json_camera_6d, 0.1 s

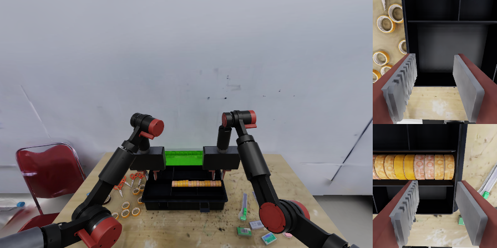R 137 229 659, 2 83 56, 100 -1 -1, 32. L -153 231 659, 2 83 56, 100 -1 -1, 30. Base. Head 0 30. Camera 682, -2 -87 -49
{"right": {"position": [0.137, 0.229, 0.659], "rotation": [0.006, -0.558, 0.830, 1.000, -0.010, -0.014], "gripper": 0.032}, "left": {"position": [-0.153, 0.231, 0.659], "rotation": [0.002, -0.562, 0.827, 1.000, -0.013, -0.011], "gripper": 0.030}, "base": [0.000, 0.000, 0.000], "head": [0.000, 0.524]}

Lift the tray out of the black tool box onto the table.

{"right": {"position": [0.137, 0.230, 0.659], "rotation": [0.006, -0.558, 0.830, 1.000, -0.010, -0.014], "gripper": 0.030}, "left": {"position": [-0.153, 0.231, 0.659], "rotation": [0.003, -0.563, 0.827, 1.000, -0.013, -0.012], "gripper": 0.030}, "base": [0.009, -0.004, 0.000], "head": [0.000, 0.524]}
